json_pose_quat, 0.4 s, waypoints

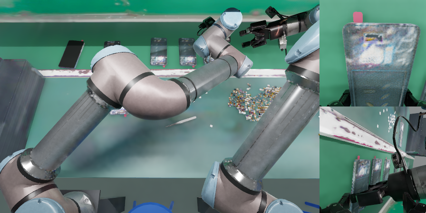R 714 -364 115, 5 89 -46, -10 46 88, 88. L 771 -254 10, 41 0 -91, -1 100 -1, 87. Camera 73 0 780, 42 1 -91, 1 -100 -1
{"right": {"position": [0.714, -0.364, 0.115], "rotation": [0.046, -0.029, 0.854, 0.517], "gripper": 0.088}, "left": {"position": [0.771, -0.254, 0.010], "rotation": [0.210, -0.003, 0.978, -0.003], "gripper": 0.087}}

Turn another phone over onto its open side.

{"right": {"rotation": [0.046, -0.028, 0.854, 0.517]}, "left": {"position": [0.768, -0.255, 0.007], "rotation": [0.207, -0.002, 0.978, -0.001], "gripper": 0.070}}
